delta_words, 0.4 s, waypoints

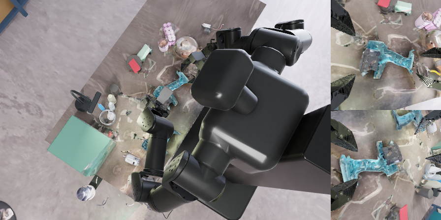R 107 1403 509, -53 79 -31, -50 0 86, 65. L -32 1376 360, 11 90 43, 81 18 -57, 86. Camera 1487, 0 97 23, 100 0 0

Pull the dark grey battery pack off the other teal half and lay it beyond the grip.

R right 0 close 1 L right 32 down 25 away 31 tipnear 5 cw 13 tipleft 1 open 1
